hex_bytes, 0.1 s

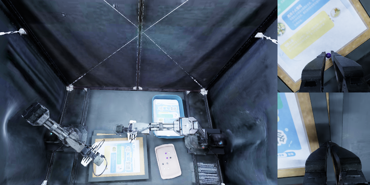R -21 1181 238, -13 99 1, 6 0 100, 0. L -246 1162 77, 29 94 -19, -54 0 -84, 9. Camera 1238, 3 90 44, 100 -3 0

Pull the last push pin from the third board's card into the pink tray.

800800800800800800FFF92276F80B837816795FFF
